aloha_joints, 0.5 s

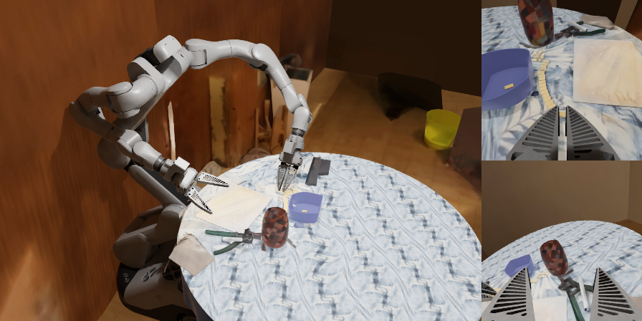R joints -126 17 9 -164 16 -23 12, 335 -264 189, 92 -1 -38, -13 -95 -29, 119. L joints -41 43 135 -76 -59 -14 -46, 494 68 36, -7 -66 -75, -99 10 0, 12. Camera 855 -1468 1255, -28 78 -56, 94 34 0
[-0.721, 0.749, 2.349, -1.329, -1.021, -0.237, -0.795, 0.10, -2.205, 0.292, 0.149, -2.869, 0.287, -0.409, 0.210, 0.99]

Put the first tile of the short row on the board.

[-0.805, 0.730, 2.388, -1.702, -1.020, -0.042, -0.523, 0.06, -2.205, 0.292, 0.149, -2.869, 0.287, -0.409, 0.210, 0.99]
